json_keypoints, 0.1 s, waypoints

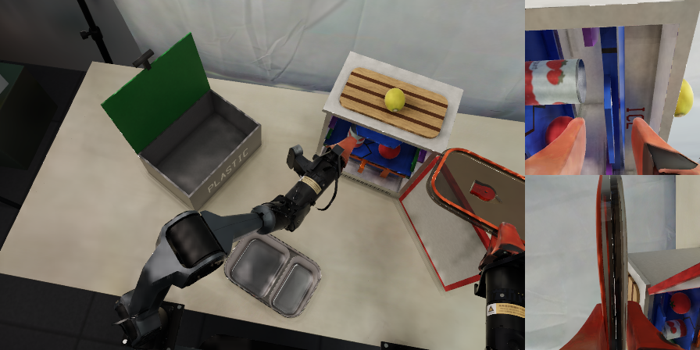R 219 -327 375, 96 -17 -22, -22 3 -98, 14. L 438 -88 214, 85 -53 1, -4 -5 100, 31. Camera -19 33 970, 42 7 -90, 17 -99 0
{"right": {"points": [103.6, -305.9, 400.8, 222.4, -327.4, 391.0, 215.1, -326.4, 358.0]}, "left": {"points": [336.1, -23.6, 213.5, 436.7, -88.8, 239.8, 438.6, -86.3, 188.6]}}

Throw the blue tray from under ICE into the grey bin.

{"right": {"points": [103.5, -306.2, 400.5, 220.9, -327.2, 384.4, 216.7, -326.6, 364.9]}, "left": {"points": [330.1, -37.7, 209.8, 429.1, -105.8, 235.2, 430.5, -103.2, 183.3]}}
